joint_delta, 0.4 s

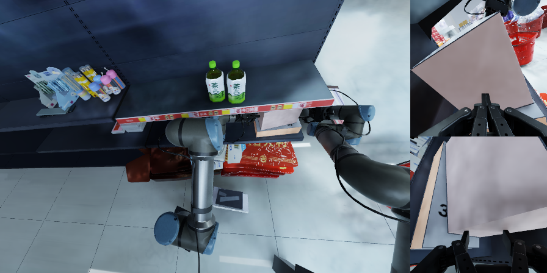R joints -83 -152 -62 -20 136 -103, 875 -139 673, 31 78 -55, 67 23 71, 61. L joints -78 -142 -94 9 30 71, 773 97 681, 49 -80 -35, -85 -33 -41, 0. Camera 121 39 1493, 42 35 -84, 38 -90 -19

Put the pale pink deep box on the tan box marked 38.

R497496509490507493499 L505503492495493512499
